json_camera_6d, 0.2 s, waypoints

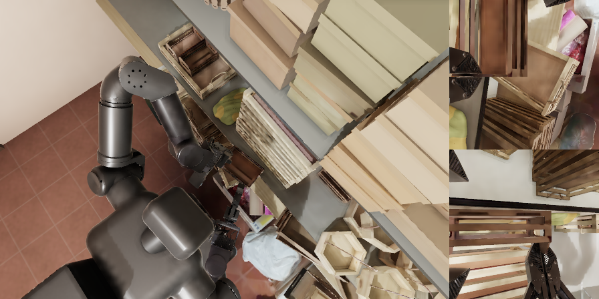R 73 140 1113, 34 -90 28, 1 -30 -95, 103. L 14 14 1106, 28 -7 96, -77 -62 18, 3. Camera 1531, 0 -28 -96
{"right": {"position": [0.073, 0.140, 1.113], "rotation": [-0.939, -0.333, 0.090, 0.014, -0.297, -0.955], "gripper": 0.103}, "left": {"position": [0.014, 0.014, 1.106], "rotation": [-0.581, 0.784, 0.221, -0.766, -0.618, 0.179], "gripper": 0.003}}

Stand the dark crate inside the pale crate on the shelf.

{"right": {"position": [0.074, 0.140, 1.113], "rotation": [-0.938, -0.334, 0.091, 0.013, -0.297, -0.955], "gripper": 0.103}, "left": {"position": [-0.012, -0.015, 1.102], "rotation": [-0.534, 0.816, 0.219, -0.804, -0.571, 0.168], "gripper": 0.000}}
